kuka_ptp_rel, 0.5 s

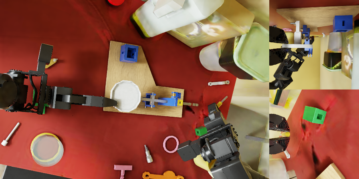R joints 95 -137 -53 -109 49 40 69, 504 -281 30, 51 -38 -77, 60 80 0, 11. L joints -55 52 -93 -70 124 39 -56, 411 102 98, 20 -98 0, 0 0 100, 9. Camera 366 336 868, 12 -35 -93, 28 -89 37

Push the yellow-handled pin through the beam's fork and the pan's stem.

R: PTP_REL {A1 -6.58, A2 4.19, A3 0.17, A4 -11.04, A5 2.19, A6 0.40, A7 7.95}
R: GRIP(0.0)
L: GRIP(0.0)
